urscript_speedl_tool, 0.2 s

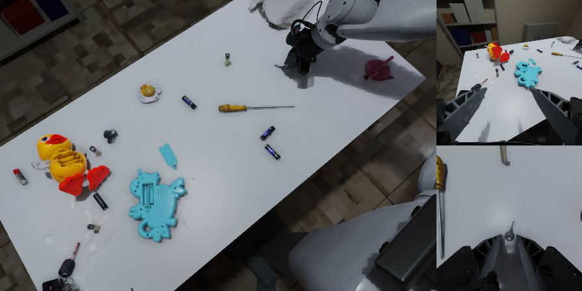R 208 731 486, -37 93 6, 17 1 99, 27. L -202 601 -122, -24 57 78, 95 -1 30, 83. Camera 747, 0 95 31, 100 0 0

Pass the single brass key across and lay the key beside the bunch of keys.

speedl(in_tool([-0.003, 0.000, 0.007, 0.00, 0.00, 0.00]), a=5) # right
rq_move(173) # right
speedl(in_tool([0.000, 0.000, 0.000, 0.00, 0.00, 0.00]), a=5) # left
rq_move(0) # left
